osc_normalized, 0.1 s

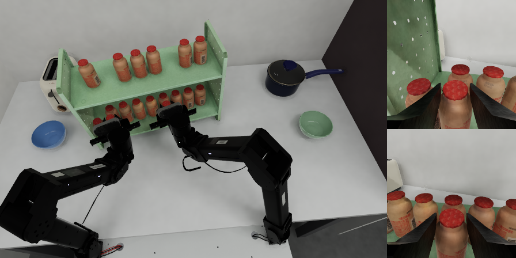R 443 32 156, 94 31 -13, 32 -95 -1, 38. L 399 233 158, 92 37 -13, 37 -93 -1, 35. Camera -118 -33 843, 54 -3 -84, -9 -100 -2

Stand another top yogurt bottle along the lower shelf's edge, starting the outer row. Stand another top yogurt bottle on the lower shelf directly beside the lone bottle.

[0.000, -0.002, -0.002, 0.000, 0.000, 0.000, 0.49, 0.000, 0.000, 0.000, 0.000, 0.000, 0.000, 0.48]
